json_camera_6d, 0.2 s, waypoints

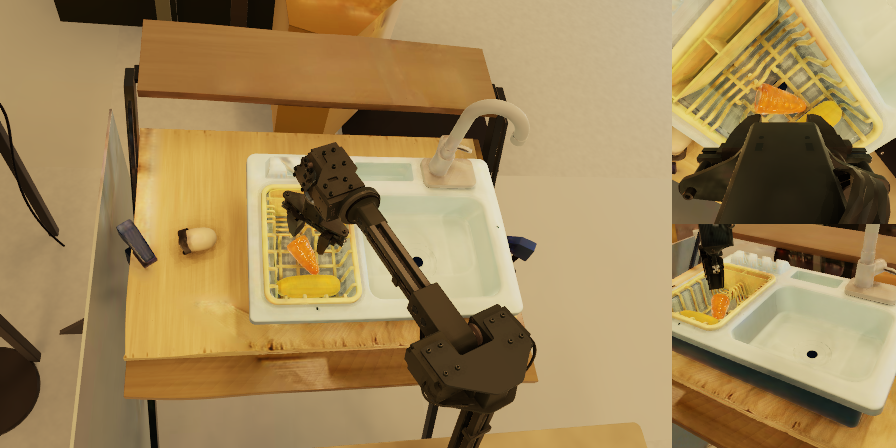R -34 15 769, -14 54 83, 81 54 -22, 37. Camera 770, 18 -46 -87
{"arm": {"position": [-0.034, 0.015, 0.769], "rotation": [0.565, -0.642, 0.517, 0.813, 0.540, -0.219], "gripper": 0.037}}

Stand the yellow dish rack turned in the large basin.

{"arm": {"position": [-0.032, 0.001, 0.771], "rotation": [0.436, -0.735, 0.520, 0.887, 0.449, -0.110], "gripper": 0.038}}
